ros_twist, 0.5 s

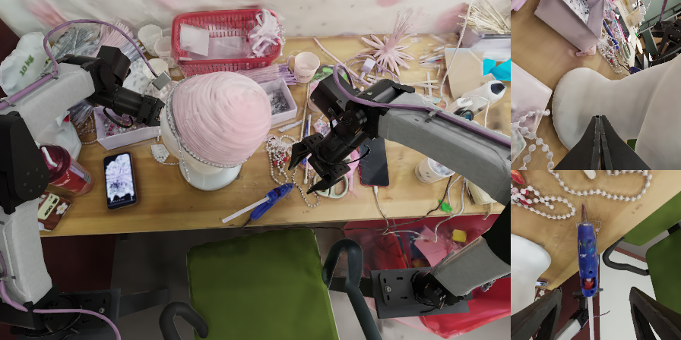R 242 -134 125, -28 48 -83, -85 -52 -2, 61. L 417 148 99, -21 -87 -45, -58 -26 77, 0. Camera 48 -8 727, 34 -4 -94, -7 -100 2

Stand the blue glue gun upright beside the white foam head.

right_twist: {linear: {x: -0.001, y: 0.000, z: 0.002}, angular: {x: 0.01, y: 0.00, z: 0.00}}
right_gripper: {position: 0.062}
left_twist: {linear: {x: 0.000, y: 0.000, z: 0.000}, angular: {x: 0.00, y: 0.00, z: 0.00}}
left_gripper: {position: 0.000}
